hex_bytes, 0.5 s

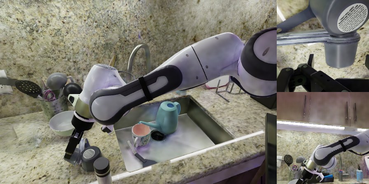R -249 519 427, -43 87 -23, 7 -23 -97, 87. Camera 592, 0 53 85, 100 0 0

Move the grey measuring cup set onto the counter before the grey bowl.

7A28304228128037F9000
